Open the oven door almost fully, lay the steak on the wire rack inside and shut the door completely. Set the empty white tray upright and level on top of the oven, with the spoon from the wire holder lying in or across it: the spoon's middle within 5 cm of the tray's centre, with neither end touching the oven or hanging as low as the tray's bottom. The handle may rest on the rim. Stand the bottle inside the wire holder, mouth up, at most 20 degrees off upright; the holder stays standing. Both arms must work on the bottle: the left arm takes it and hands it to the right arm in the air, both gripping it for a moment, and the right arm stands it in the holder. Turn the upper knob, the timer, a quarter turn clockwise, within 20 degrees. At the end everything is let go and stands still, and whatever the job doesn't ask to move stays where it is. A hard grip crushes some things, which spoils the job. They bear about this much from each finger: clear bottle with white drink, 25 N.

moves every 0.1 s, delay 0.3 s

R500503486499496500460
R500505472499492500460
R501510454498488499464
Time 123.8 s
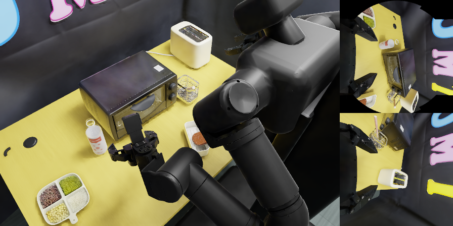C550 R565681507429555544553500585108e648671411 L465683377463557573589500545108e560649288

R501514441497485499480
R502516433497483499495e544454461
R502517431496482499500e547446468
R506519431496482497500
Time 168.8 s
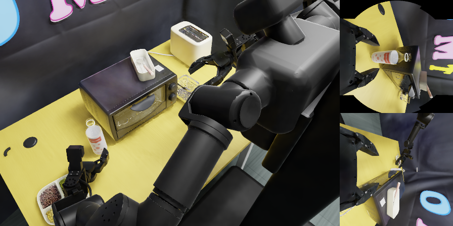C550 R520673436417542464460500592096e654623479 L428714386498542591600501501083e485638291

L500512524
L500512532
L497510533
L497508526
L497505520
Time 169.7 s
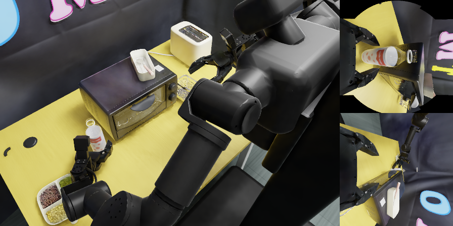C550 R520673436417543464460500592096e654622479 L428721400499542591600500501083e485647299

hold
hold
L500500501500500500470
L500500500500500500470
L500500500500500500476
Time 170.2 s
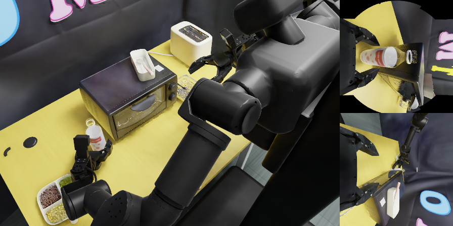C550 R520673436417543464460500592096e654622479 L428721401499542591600500501080e485648299

L500500500500500500492
hold
hold
hold
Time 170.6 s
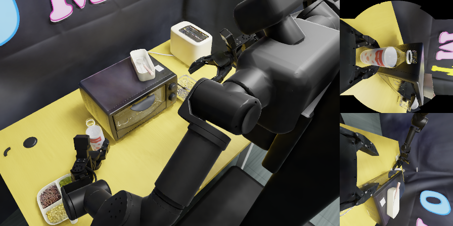C550 R520673436417543464460500592096e654622479 L428721401499542591600500501058e485646298

L500500500500500500506
L503488493
L507475487
L525469474
L540473467
L537490476498502498500
L537492484498502498500e503469486
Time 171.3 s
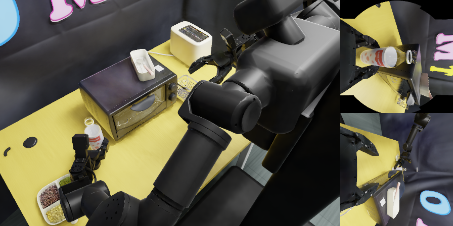C550 R520673436417543464460500592096e654622479 L430711396496541591600502503058e484638293

L532489491e510481485
L545482489500503500500
L557479501500503500500
L563477513500503499500
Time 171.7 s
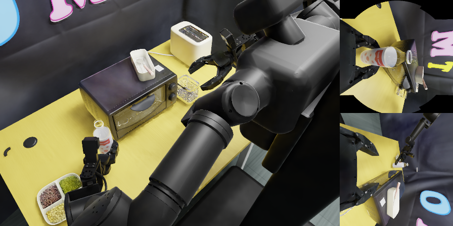C550 R520673436417543464460500592096e654622479 L446705388499542591600501501058e487622283

L564475527501505499500
L562477531500505499500
L560480538500506499500
L558482542501506500500e488504507
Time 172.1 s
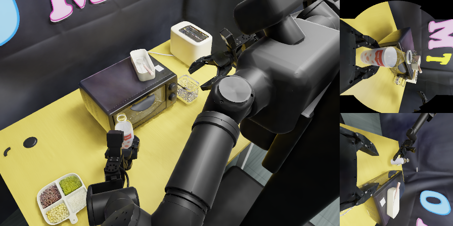C550 R520673436417543464460500592096e654622479 L469698394503543590600501497058e494618277

L556486548501508500500e468507521
L552487553501509499500
L546489552501509499500
L529495531501507500500
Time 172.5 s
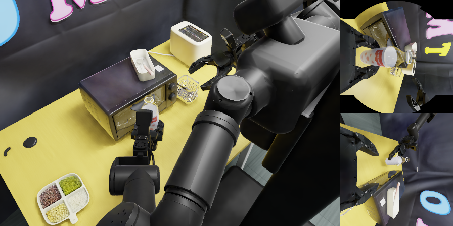C550 R520673436417543464460500592096e654622479 L490692411509543590599501490058e484615286

L529500528499507501500
L523501527499504500500
L528497526500507499500
L512501511
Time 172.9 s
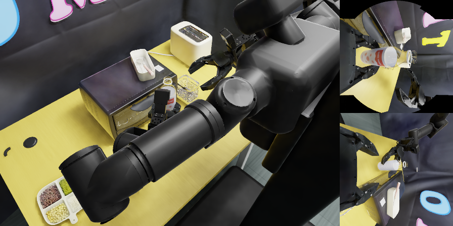C550 R520673436417543464460500592096e654622479 L501690426515542589599501483058e465611307

L506499505
L502500501
hold
hold
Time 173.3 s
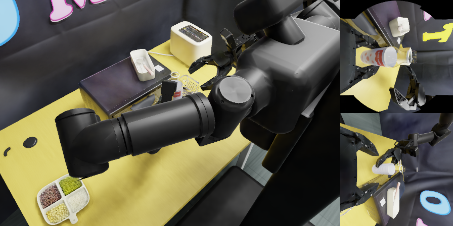C550 R520673436417543464460500592096e654622479 L506690431519542589598500479058e459609319

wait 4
L508500506500501500500
L516500513501502500500
L526500518501504500500
L531501518500505500500
L531500515500505500500
